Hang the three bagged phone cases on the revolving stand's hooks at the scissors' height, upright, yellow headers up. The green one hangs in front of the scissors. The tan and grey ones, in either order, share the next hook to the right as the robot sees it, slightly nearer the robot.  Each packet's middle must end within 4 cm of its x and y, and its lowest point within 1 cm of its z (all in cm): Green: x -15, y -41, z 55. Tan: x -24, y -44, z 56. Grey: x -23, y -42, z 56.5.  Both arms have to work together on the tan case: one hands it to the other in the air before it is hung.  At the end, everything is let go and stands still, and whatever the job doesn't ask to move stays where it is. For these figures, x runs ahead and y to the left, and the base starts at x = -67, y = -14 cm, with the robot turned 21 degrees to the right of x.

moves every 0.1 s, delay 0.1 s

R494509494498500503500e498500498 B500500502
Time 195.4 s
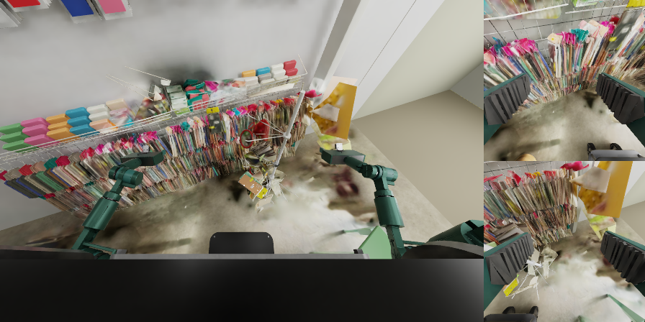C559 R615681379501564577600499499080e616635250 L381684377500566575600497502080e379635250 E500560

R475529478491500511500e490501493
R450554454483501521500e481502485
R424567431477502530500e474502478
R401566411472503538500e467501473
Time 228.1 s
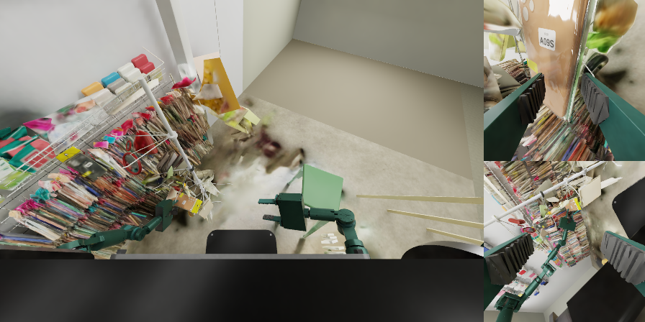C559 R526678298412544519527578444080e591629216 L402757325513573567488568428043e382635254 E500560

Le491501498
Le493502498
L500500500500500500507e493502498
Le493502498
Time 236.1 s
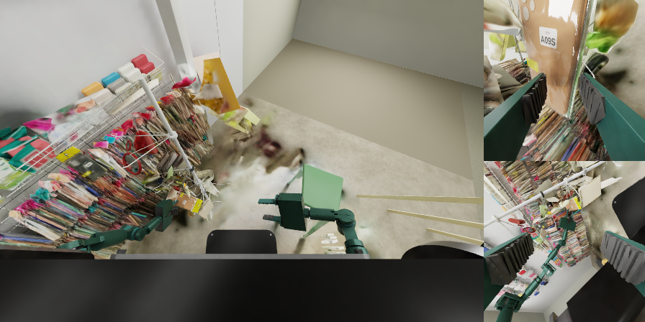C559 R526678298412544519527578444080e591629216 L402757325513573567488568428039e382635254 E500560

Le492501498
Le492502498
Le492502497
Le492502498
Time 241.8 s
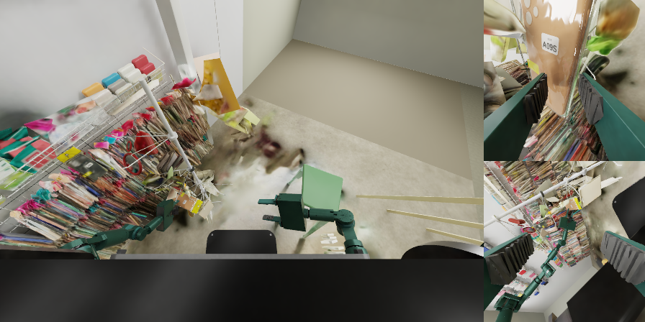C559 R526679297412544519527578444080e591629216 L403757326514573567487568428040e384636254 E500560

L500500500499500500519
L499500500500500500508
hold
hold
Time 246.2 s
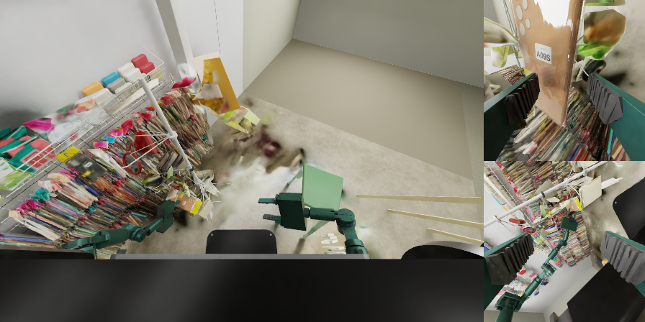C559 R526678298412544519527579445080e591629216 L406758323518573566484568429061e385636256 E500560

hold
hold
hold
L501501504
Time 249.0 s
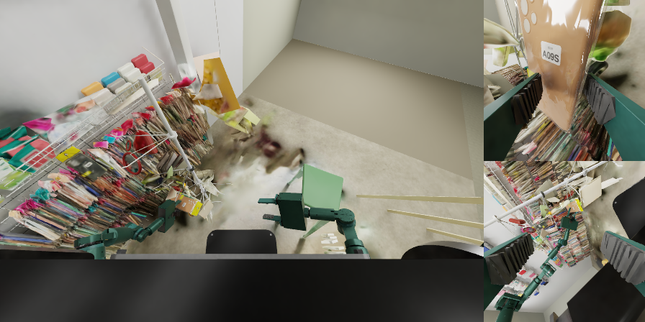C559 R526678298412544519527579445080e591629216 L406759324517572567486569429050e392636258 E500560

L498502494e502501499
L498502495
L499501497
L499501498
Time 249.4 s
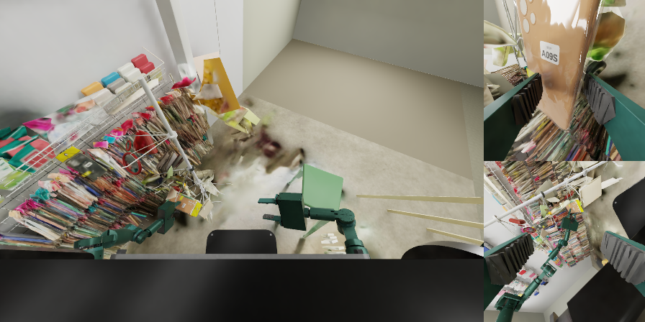C559 R526678298412544519527579445080e591629216 L406759323517572567486569429049e392636257 E500560

L498502499e504501503
L499502500e506501504
hold
hold
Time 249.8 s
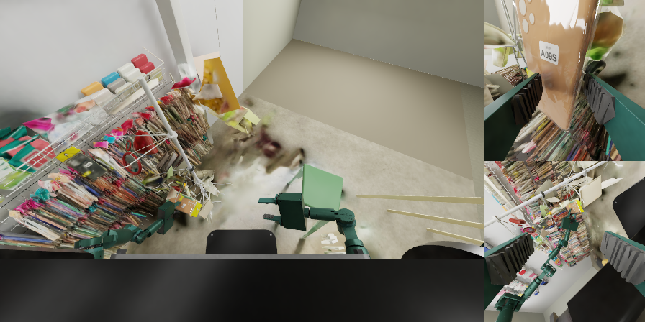C559 R526678298412544519527579445080e591629216 L406759322517572567485569429049e393636257 E500560

hold
hold
hold
hold
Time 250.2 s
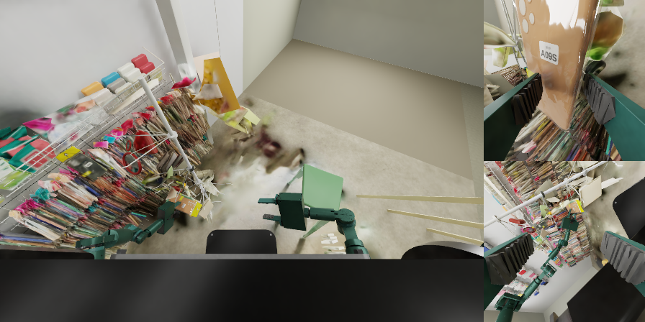C559 R526678298412544519527579445080e591629216 L406759322517572567485569429049e393636257 E500560

hold
L498501499
L499501499
hold
hold
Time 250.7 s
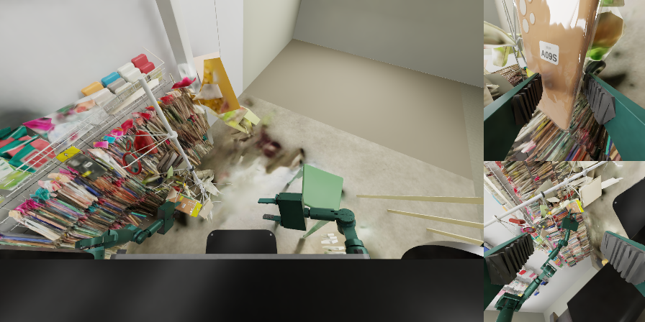C559 R526678298412544519527579445080e591629216 L406759322517572567485569429049e393636257 E500560

L498501499
hold
L499502499
hold
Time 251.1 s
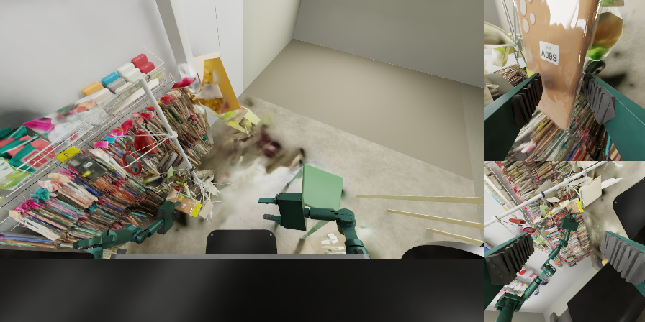C559 R526678298412544519527579445080e591629216 L406759322517572567485569429049e392636257 E500560

hold
hold
hold
hold
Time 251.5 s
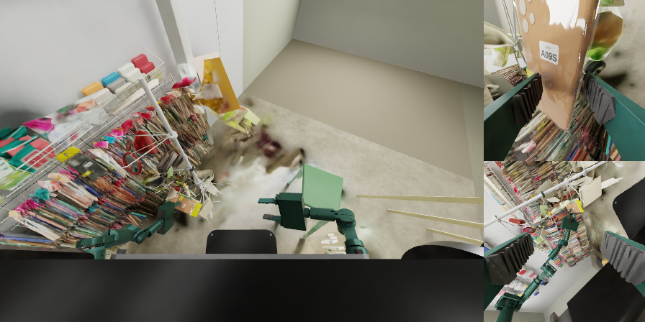C559 R526678298412544519527579445080e591629216 L406759322517572567485569429049e393636257 E500560

hold
hold
L499499498
L498498497
L497499498500500500491e488500497
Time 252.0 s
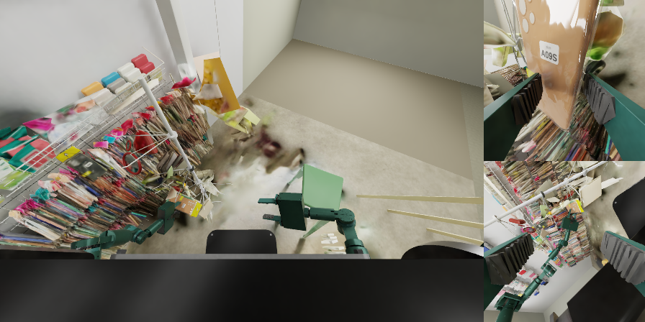C559 R526678298412544519527579445080e591629216 L406759322517573567484569429049e390636256 E500560

L497500499500500500491
L500500500500500500495
hold
hold
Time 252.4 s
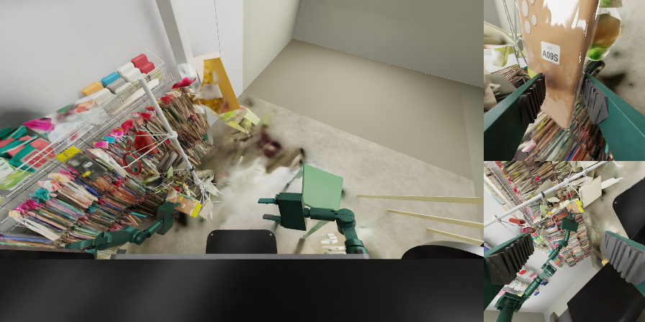C559 R526678298412544519527579445080e591629216 L406759321517572567485569429042e387636255 E500560

hold
L499499499500500500486
L499497498500500500486
L498495497500500500475
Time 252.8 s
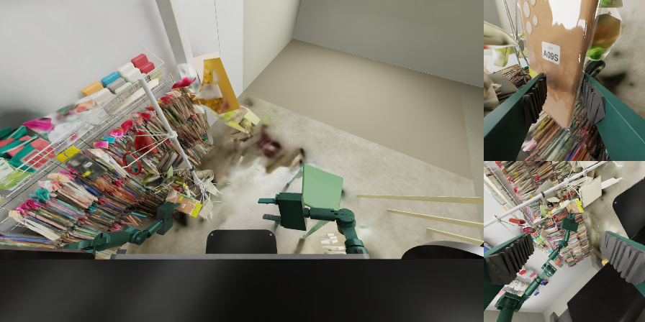C559 R526678298412544519527579445080e591629216 L406758321517572567485569429037e385636254 E500560

L499493497500500499477
L499491498499499500467
L499489499499499500471
L498485499500499499473
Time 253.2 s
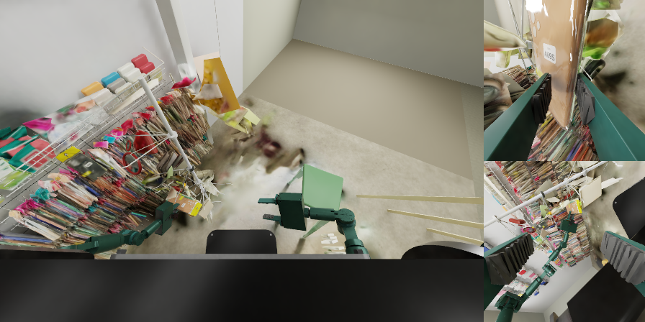C559 R526678298412544519527579445080e591629216 L406754321517572567483569430027e376634250 E500560

L499483499500500499476
L498482498500500500479
L498482498500499500482
L498484496499499499485
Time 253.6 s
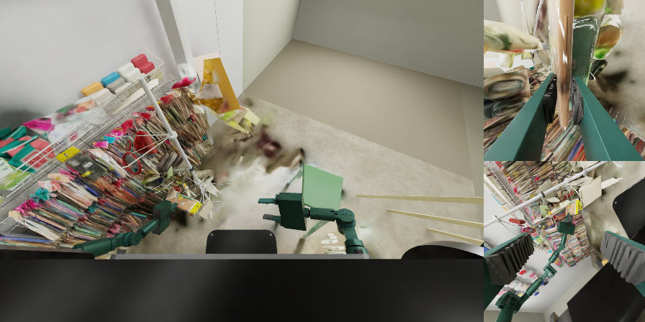C559 R526678298412544519527579445080e591629216 L406746320518572567483569430014e369632242 E500560

L498486495499499499488
L499493498500499500490
L500499499500500500490
L500499501500500500490
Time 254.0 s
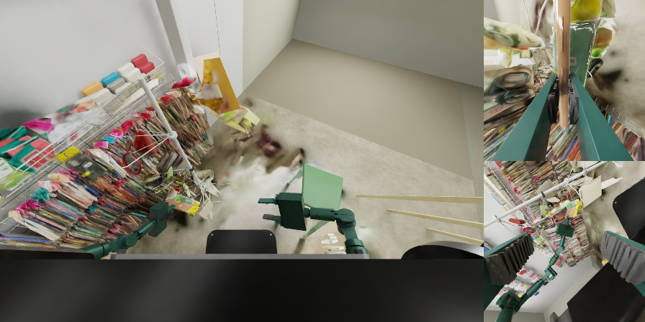C559 R526678298412544519527579445080e591629216 L404743317517574565484568428011e365630236 E500560

hold
hold
hold
hold
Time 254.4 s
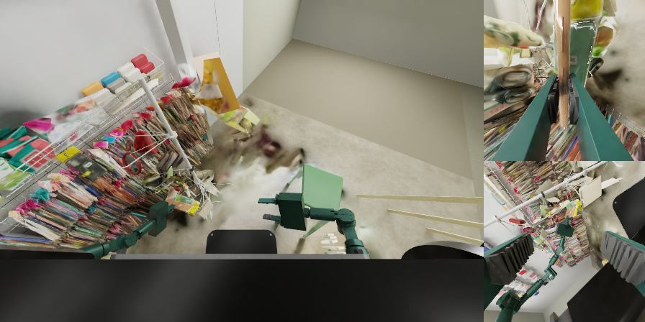C559 R526678298412544519527579445080e591629216 L404743317517574565483568428011e365630235 E500560

L498493492
L495487483
L494485477
L492484474
L495492484
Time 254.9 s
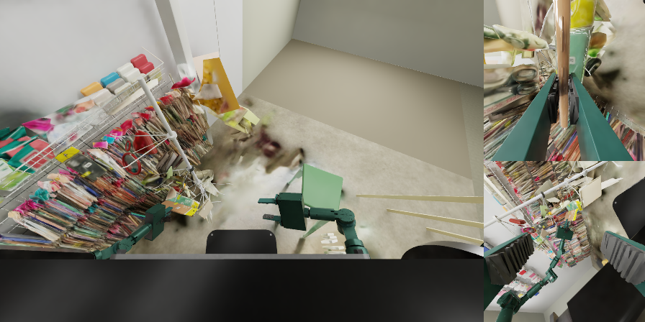C559 R526678298412544519527579445080e591629216 L403737311517573566484568429011e362627228 E500560

L497499495
hold
hold
hold
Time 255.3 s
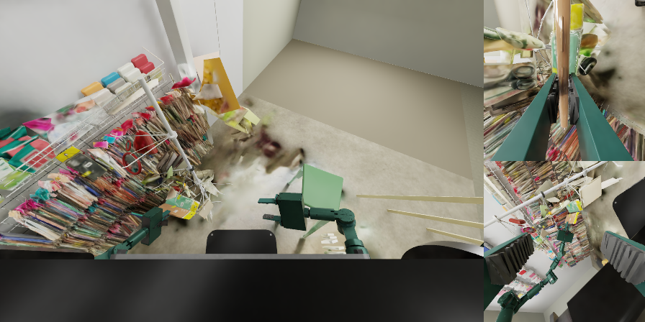C559 R526678298412544519527579445080e591629216 L402736307517574565483567428011e360625224 E500560

L507500497501501499490e499500501
L524498488501504496490e498500503
L544495475500507492490e496499503
L558492461499509488490e496498504
L563490448498511486490e495498504
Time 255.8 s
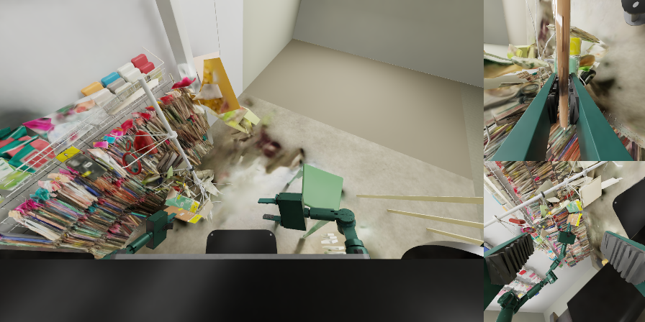C559 R526678298412544519527579445080e591629216 L415734301528571564486570430011e360625225 E500560

L562488438497512485490e495498504
L553487438495510486490e496499503
L541488444495508488490e497499502
L522492465497505492490e498499501
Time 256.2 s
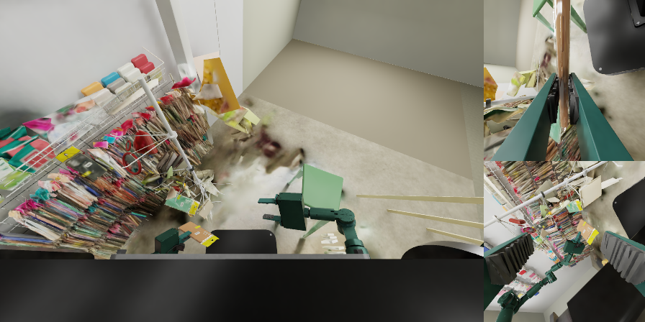C559 R526678298412544519527579445080e591629216 L440729276552565555490568428011e358624227 E500560

L508497486499502498490e499500500
hold
hold
hold
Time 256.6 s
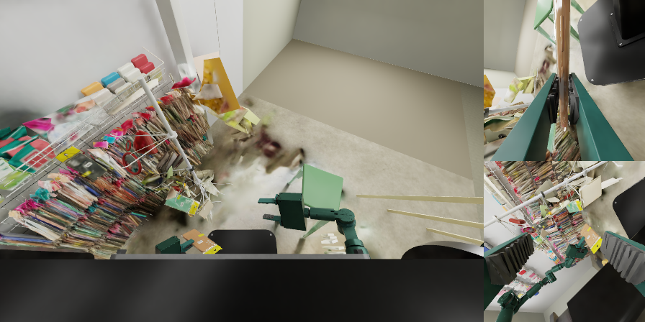C559 R526678298412544519527579445080e591629216 L444727269557564552491567427011e358624227 E500560

hold
L507497506501500498490e502503506
L529485521505500491490e509509517
L555468537509501484490e520516529
L573451546512503478490e527519540
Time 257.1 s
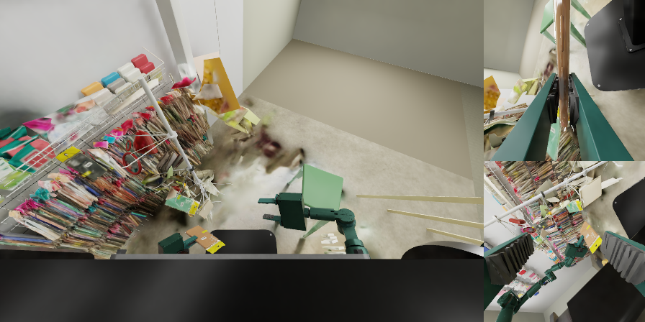C559 R526678298412544519527579445080e591629216 L452723275562557555497571430011e360627232 E500560

L581438545513506474490e532518547
L576434536512508474490e533513548
L565436524510510476490e531509545
L549447514508510481490e525504537
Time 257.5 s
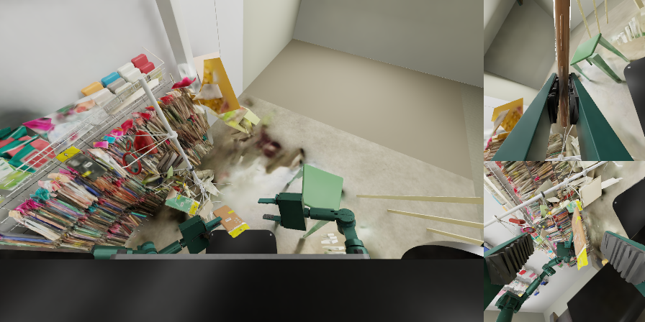C559 R526678298412544519527579445080e591629216 L484696292581519555520579442011e372633250 E500560

L529467508505506489490e516502523
L510488504502502496490e506501509
L502498501
hold
